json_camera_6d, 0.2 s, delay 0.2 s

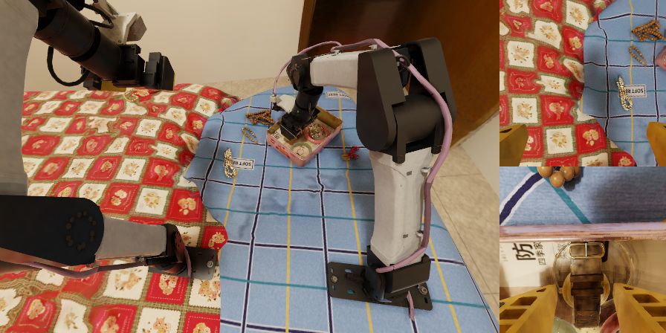R 145 -115 692, -5 43 90, 72 -61 33, 45. L -213 -161 424, 14 8 99, 99 4 -15, 94. Camera 562, -8 -53 -84
{"right": {"position": [0.145, -0.115, 0.692], "rotation": [-0.696, -0.662, 0.280, 0.717, -0.615, 0.329], "gripper": 0.045}, "left": {"position": [-0.213, -0.161, 0.424], "rotation": [0.054, -0.996, 0.077, 0.988, 0.042, -0.147], "gripper": 0.094}}

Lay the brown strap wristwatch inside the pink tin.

{"right": {"position": [0.146, -0.110, 0.693], "rotation": [-0.695, -0.656, 0.294, 0.718, -0.610, 0.336], "gripper": 0.044}, "left": {"position": [-0.213, -0.161, 0.424], "rotation": [0.054, -0.996, 0.077, 0.988, 0.042, -0.147], "gripper": 0.094}}
